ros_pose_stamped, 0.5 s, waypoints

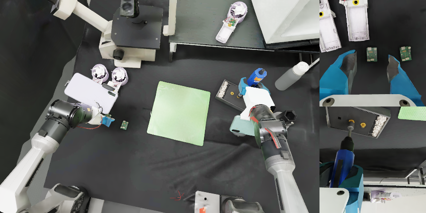R 425 -312 143, 72 -7 -69, 8 100 -2, 31. L 295 209 39, 29 -10 -95, -37 -93 -1, 46. Camera 58 -14 881, 33 2 -94, 7 -100 0
right_pose: {position: {x: 0.4248, y: -0.3116, z: 0.1426}, orientation: {x: 0.035, y: 0.919, z: -0.024, w: 0.392}}
right_gripper: {position: 0.0313}
left_pose: {position: {x: 0.2954, y: 0.2087, z: 0.0395}, orientation: {x: 0.970, y: -0.186, z: 0.154, w: 0.025}}
left_gripper: {position: 0.0459}

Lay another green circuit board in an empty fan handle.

right_pose: {position: {x: 0.4260, y: -0.3114, z: 0.1348}, orientation: {x: 0.035, y: 0.921, z: -0.022, w: 0.386}}
right_gripper: {position: 0.0000}
left_pose: {position: {x: 0.2901, y: 0.2099, z: 0.0220}, orientation: {x: 0.972, y: -0.185, z: 0.146, w: 0.024}}
left_gripper: {position: 0.0456}
